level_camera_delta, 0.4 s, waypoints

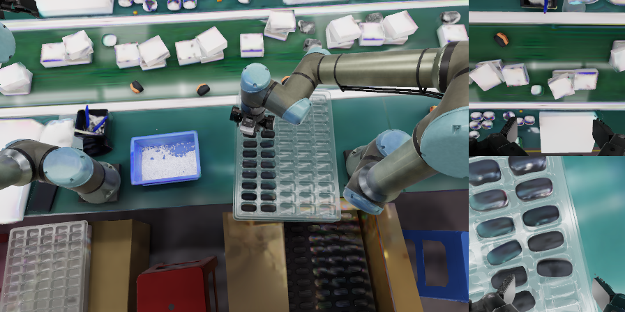R 47 940 423, -1 100 0, -96 0 26, 88. L -586 605 611, -4 88 47, -100 -2 -6, 88. Camera 1022, -1 95 32, 100 1 0

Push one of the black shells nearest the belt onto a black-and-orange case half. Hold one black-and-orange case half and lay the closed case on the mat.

R500500500500500500500 L546573542488521506500
